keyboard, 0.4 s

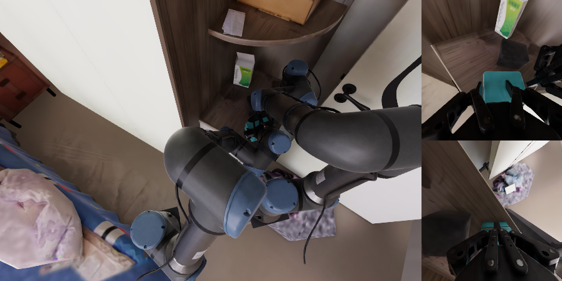R 310 907 531, -2 99 -13, 40 -11 -91, 1. L 207 903 485, -10 78 62, 92 -17 36, 59. Camera 1648, 0 91 42, 100 0 0

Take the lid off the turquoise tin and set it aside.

R> a1 f5 x1 L> d1 f4
